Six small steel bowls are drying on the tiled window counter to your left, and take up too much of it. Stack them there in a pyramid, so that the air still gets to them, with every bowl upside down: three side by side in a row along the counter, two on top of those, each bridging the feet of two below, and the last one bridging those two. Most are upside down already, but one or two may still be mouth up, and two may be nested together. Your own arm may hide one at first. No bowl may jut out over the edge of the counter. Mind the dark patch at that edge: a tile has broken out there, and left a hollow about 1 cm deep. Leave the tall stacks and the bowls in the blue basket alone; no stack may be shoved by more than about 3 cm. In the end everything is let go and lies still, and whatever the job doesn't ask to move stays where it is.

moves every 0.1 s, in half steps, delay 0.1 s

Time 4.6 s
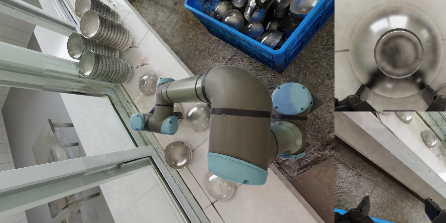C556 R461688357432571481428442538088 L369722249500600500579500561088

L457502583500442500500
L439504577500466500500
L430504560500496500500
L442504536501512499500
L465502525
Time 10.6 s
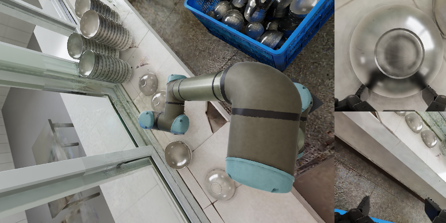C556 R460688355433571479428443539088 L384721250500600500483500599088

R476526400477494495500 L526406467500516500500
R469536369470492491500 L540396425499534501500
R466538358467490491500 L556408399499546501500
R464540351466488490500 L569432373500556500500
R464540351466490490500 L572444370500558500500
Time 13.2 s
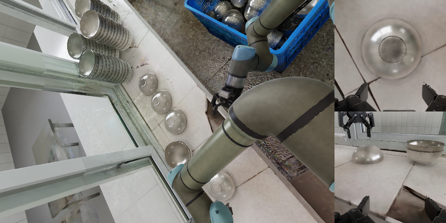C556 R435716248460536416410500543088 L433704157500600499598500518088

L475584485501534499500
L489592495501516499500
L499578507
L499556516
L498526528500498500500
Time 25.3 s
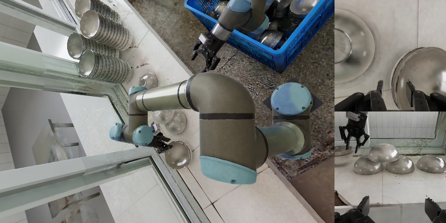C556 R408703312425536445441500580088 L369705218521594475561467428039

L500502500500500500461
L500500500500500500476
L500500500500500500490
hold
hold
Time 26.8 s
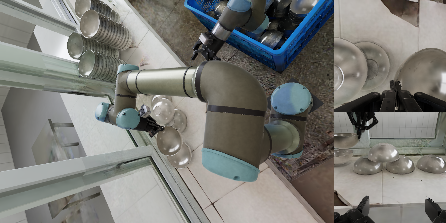C556 R408703312425536445441500580088 L371686245521594475561467428003

L510496662
L510496662
L508508661
L508522658
L508554647
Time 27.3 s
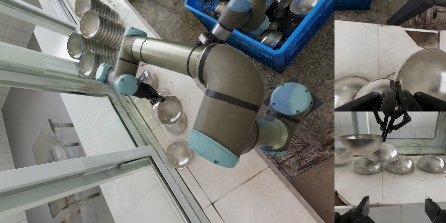C556 R408703312425536445441500580088 L373687281521594475561467428003

L507576638
L508596612
L507596595
L505580554
L502560530
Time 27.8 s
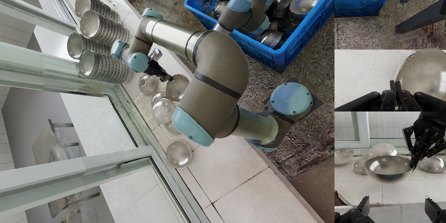C556 R408703312425536445441500580088 L374706306521594475561467428003

L502532507
L502514504
hold
hold
L501502501500500500527
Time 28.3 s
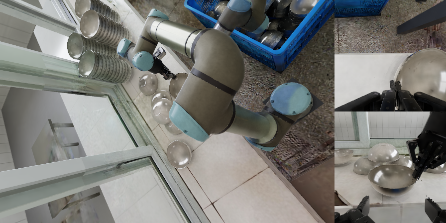C556 R408703312425536445441500580088 L374710306521594475561467428003

L501502501500500500527
L501502501500500500527
L500500500500500500515
hold
hold
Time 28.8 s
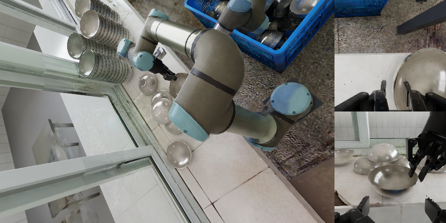C556 R408703312425536445441500580088 L374710306521594475561467428030

hold
R500498486503502500460 L497484503
R499496472507504501460 L493470507
R498488435519508504460 L487446520
R498484411526512505470 L484434529
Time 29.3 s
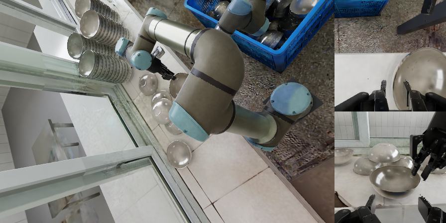C556 R407703307423538448443496582056 L373705307521594475561467428030

R498480391531514507485 L477436572
R496482393530514506494 L472450606
R497486418524510506500 L469462627
R498488441517506502500 L471468618
R498494476507502501500 L479476587
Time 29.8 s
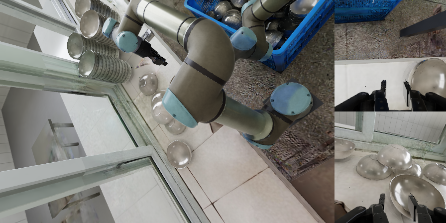C556 R407700287418544464451476584040 L367694328521594475561467428030

R498496487 L485484563
L494494527
L498498514
hold
hold
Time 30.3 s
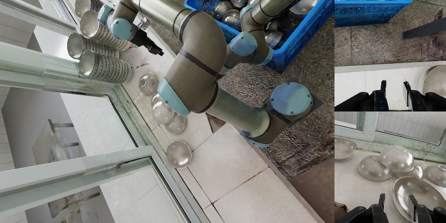C556 R407699285418544464451475583040 L365692336521594475561467428030

hold
R481504494
R463510484
R434526474
R420538466
R430544473
R450542480
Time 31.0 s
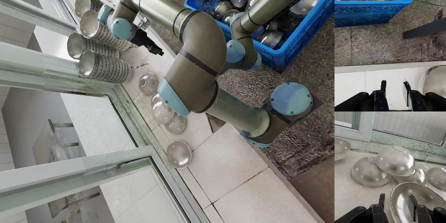C556 R393703280417544464451475584040 L365692336521594475561467428030

R470538488
R471534490
R484522493
R494512497
R501504499
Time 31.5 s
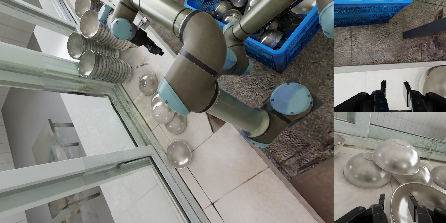C556 R388709279418544464451475584040 L365692336521594475561467428030

R501504499
R501504499
R501504499
R501504499
hold
R500502500500500500460
R499502499500500500460
R499500499500500500462
R499500499500500500478
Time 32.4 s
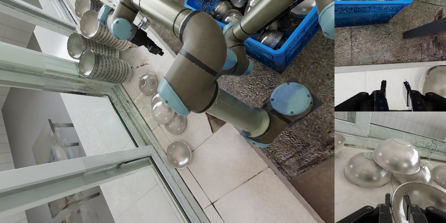C556 R388710278418544464451476583008 L365692336521594475561467428030

R500498500500500500493
R500498500500500500494
R500498500500500500494
R500480500500500500494
R500462500
R500416500
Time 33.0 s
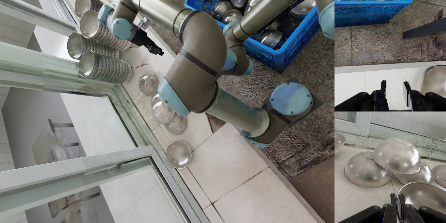C556 R389708278418545464451476583007 L365692336521594475561467428030

R497382500
R497348506512498508494
R496342513523494513494
R495382534558482529494
R493428551583474540494
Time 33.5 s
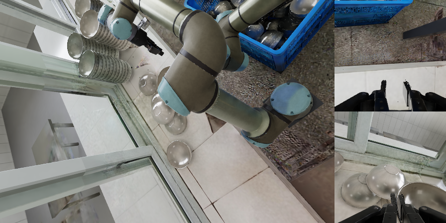C556 R388680280416543467450461577007 L365692336521594475561467428030

R492468564605468549494
R491468563605470549494
R492474561605470549494
R494476562603472548494
R498500561608480543494
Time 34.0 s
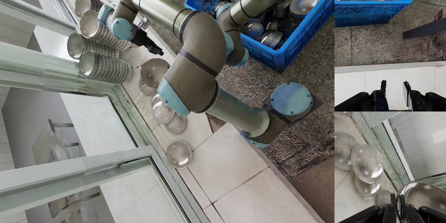C556 R386674294408532477466406507007 L365692336521594475561467428030

R499514559609488542494
R503540552610500540494
R507552548610508540494
R513576545609520539494
R514588543609528539494
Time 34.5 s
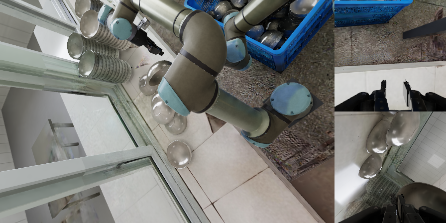C556 R387680305401515495491423436007 L365692336521594475561467428030

R517598540606532539494
R517598538606534542494
R518598536605534540494
R517596535602534541494
R509590522579526530494
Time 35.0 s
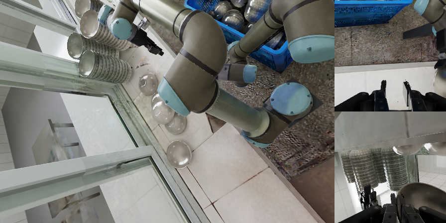C556 R391703314406472518481500402007 L365692336521594475561467428030

R502584513559520522494
R494566500533510512494
R493554499520508508494
R496534499507502504494
R499524499
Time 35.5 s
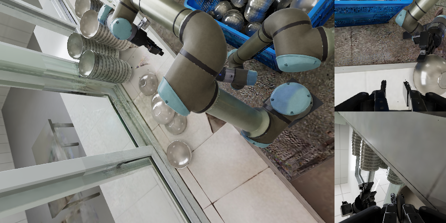C556 R391718315412456517470525408007 L365692336521594475561467428030

R500510500
R499504501
hold
hold
R499502501501500499514
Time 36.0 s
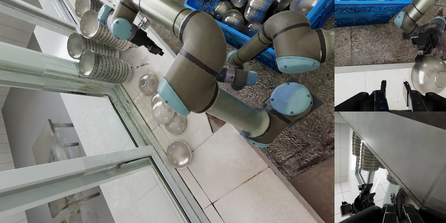C556 R391719315412456516471525408007 L365692336521594475561467428030

R499502501501500499513
R506510503500500500513
R511514502
R519524504
R520530502
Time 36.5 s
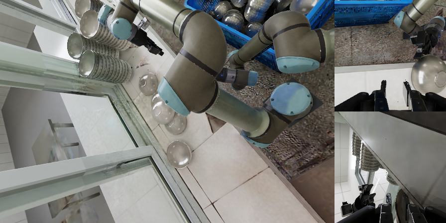C556 R392722315412456516471525408020 L365692336521594475561467428030

R520530502
R518528501
R511516500
R506508500
hold
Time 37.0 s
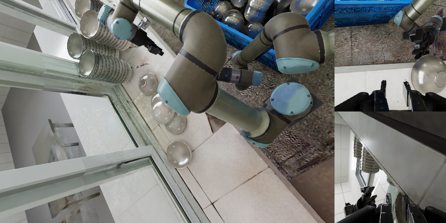C556 R396726316412456516471525408020 L365692336521594475561467428030

hold
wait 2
R517502508500500500540 L504504481503500503540
R533506514500500500540 L507508463507502504540
R562504528480492495540 L516520416513506509540
R575498534459482491540 L520526388517510514540
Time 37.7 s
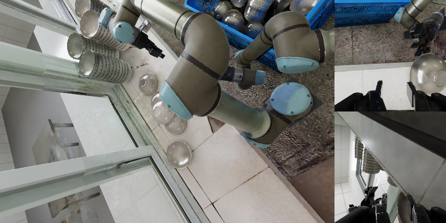C556 R401729318411457516472523407045 L366693331518596478561471426054

R560486523419466484540 L529534355522512518534
R529476508397456481530 L528536348525512518522
R507470493382450477518 L529536349525512518510
R507472493382450477506 L526534358523512516500
R507470493382452477500 L521524396516508512500
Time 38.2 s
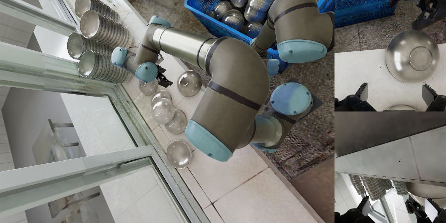C556 R409726320402480510498460408088 L372701301505600493556491418088

R507470493380454476500 L513518425512506508500
R508470491379462471500 L505508469504502504500
R510470493379470466500 L504504484
R510470493380480459500
R508470494382486453500
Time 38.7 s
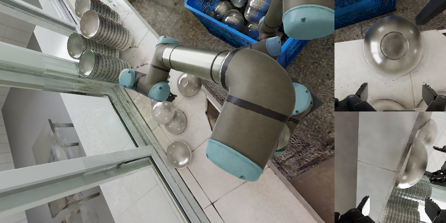C556 R412721318401505485497401489088 L374703289500600500554500416088

R508472494385496444500
R510472495386500437500
R511472494389502434500
R511470494389502434500
R510472493396502438500
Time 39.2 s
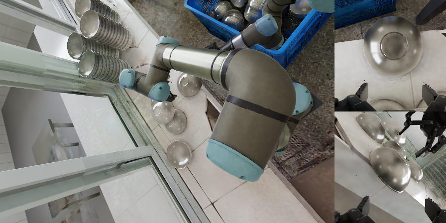C556 R414716316409529470458433562088 L374704289500600499554500416088

R510472493402502441500
R507480496428502457500
R503480497448502471500
R500488500478502488500
R499490501490500496500
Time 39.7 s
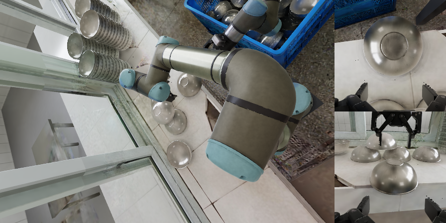C556 R416713314421536450447500585088 L374704289500600499554500416088

R499494501
R500496500
hold
hold
R481506491 L499520499
R464514480 L496538499
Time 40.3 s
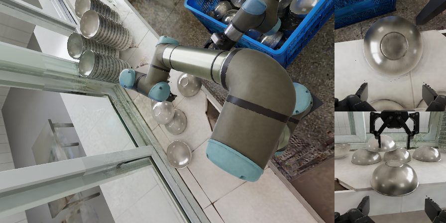C556 R415712314421536450446500584088 L374704289500600499554500416088

R429528458 L496572499
R409538445 L494590497
R416534449 L501586501
R442526462 L506566503
R477510484 L514532508
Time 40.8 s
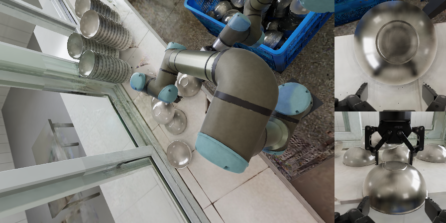C556 R399719305421536450446500584088 L374721289500600499554500416088

R488504492 L517514511
L515500511
L510498510
L506498505
L504498504
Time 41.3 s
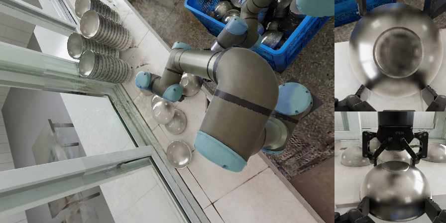C556 R398720304421536450446500584088 L377723290500600499554499416088

L503500503
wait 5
L506500503
L507500504
R499488501 L507490504
R499478501 L507480504
R494454500 L502456504
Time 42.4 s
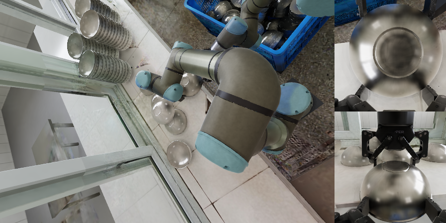C556 R398719304421536450446500584088 L377721290499600499554500416088

R490434499500502500500 L494442503
R462422494500506500500 L465432500501506499500
R439422486501508501500 L440432496501510499500
R417424483500510503500 L418434494501512499500
R415430483501510501500 L418438494501510499500
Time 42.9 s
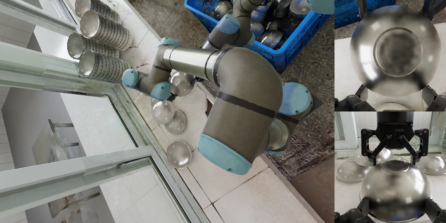C556 R389704302419536453450500586088 L368707290499600499550500413088

R412436483500512500500 L413442493501510499500
R412438483500512500500 L415442494501512499500
R422444484499510501500 L426450494500510497500
R433452487500508500500 L438456496500510497500
R453466492500506500500 L459472497500506497500
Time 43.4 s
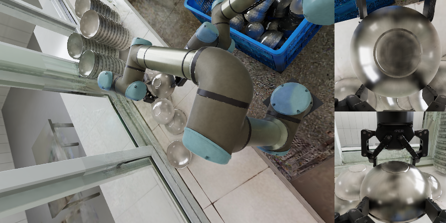C556 R371692299416536460457500590088 L349694288499600499543500410088

R466474493 L470480500500506497500
R484486496 L489492500
R493492499
L506504500
L506504500
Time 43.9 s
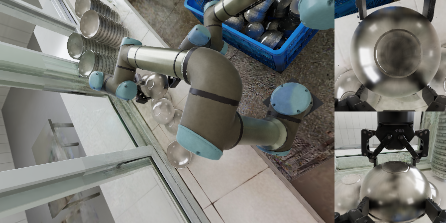C556 R367689298415536461458500591088 L344691288499600499541500409088

L506502500
L504502501
L504502501
L504502501
L504502501
L504502501
L504502501
L504502501
R487498499 L494504500
R476500497 L483504498
R450504492 L454510493
R433508489 L440514491
R412512486 L418518489
R403514486 L409518486
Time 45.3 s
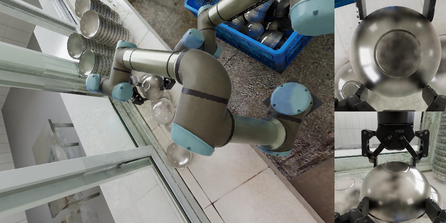C556 R356690296415536461458500591088 L333693286499600499541500409088

R406526486 L413530487
R416538487 L423542488
R450556492 L456560494
R476566497 L482572499
R497558500 L504562501
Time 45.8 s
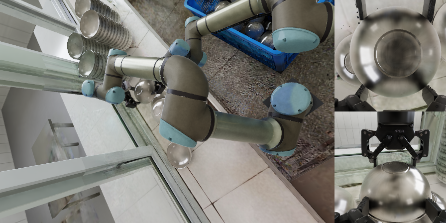C556 R340698294415536461458500591088 L318700284499600499541500409088

R497542500 L504546501
R500516500 L504522501
R500506500 L504514501
R501504501 L500506500
R503504503 L497504497
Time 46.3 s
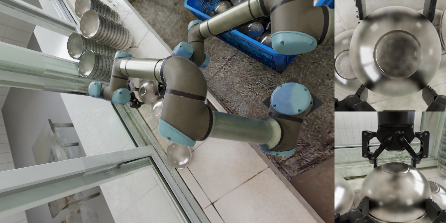C556 R340704294415536461458500591088 L318707284499600499541500409088

R509504505 L491504495
R514500508 L487504493
R512492508 L489502495
R506488503 L494500497
R500490500
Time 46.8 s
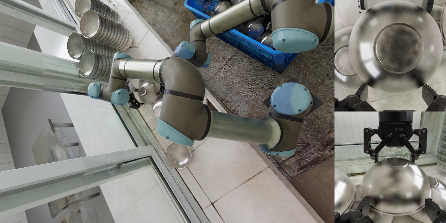C556 R342706295415536461458501591088 L316708283500600499541499409088

R500492500
R500492500
R500492500
R500494500
R500496500
R500498500
R500498500
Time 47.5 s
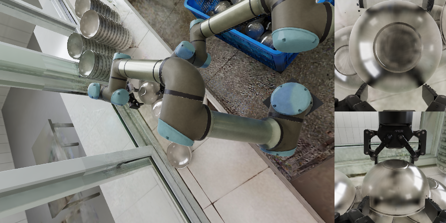C556 R342705295415536461458500591088 L316708283500600499541499409088

R514492508 L500484500500500500460
R530486515 L500468500500500500460
R565484542 L518440478499496499460
R588486564 L535422456494494497469
R615494588500496500500 L565432419490488493483
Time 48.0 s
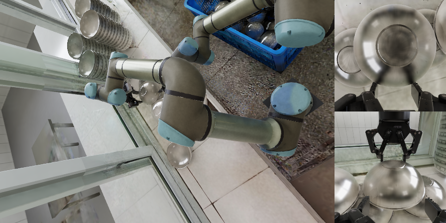C556 R352703301415536461458500591088 L319700280502600498543498410046

R619496595 L584454398486486492494
R616502595500494500500 L599478382484484491500
R608502590500494500500 L599482382484484491500
R580502567 L598490381484484491500
R557502548 L599490379484484491500
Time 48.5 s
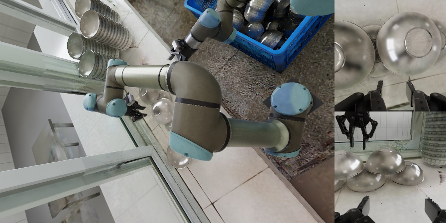C556 R375703319417536458455500589088 L337694258509599488551485415040

R523500519 L601492381484484491500
R509502511 L601492381484484491500
L593494389486486492500
L584494398486488492500
L561496429489490495500
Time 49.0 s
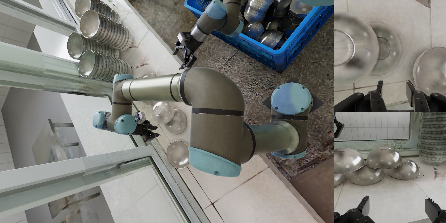C556 R380703323417536457454500589088 L359693232518596478559472424040

L545496449493492496500
L521498478
L510498490
hold
hold
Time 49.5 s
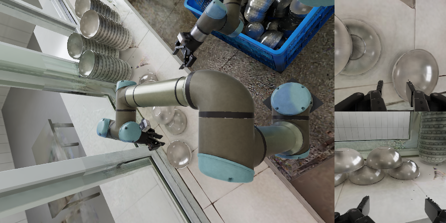C556 R380703323417536457454500589088 L366693223521595475561467428040

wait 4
L503514494
L504530490
L508560480
L512580476
L513580477
L512566481
